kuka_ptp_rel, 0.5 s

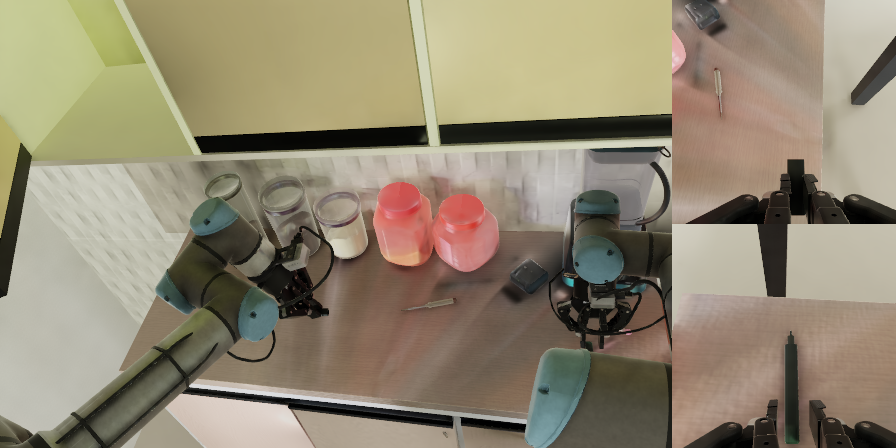R joints 85 -64 88 -93 -93 -8, 551 -314 55, -36 -2 -93, -5 100 0, 29. L joints 65 -95 105 -111 -107 -122, 471 218 237, 3 -35 -94, -100 -9 0, 14. Camera -128 -186 1160, 64 31 -71, 21 -95 -23

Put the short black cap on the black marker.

R: PTP_REL {A1 -0.02, A2 0.31, A3 1.47, A4 -1.93, A5 -0.06, A6 -0.31}
R: GRIP(45.5)
L: GRIP(0.0)
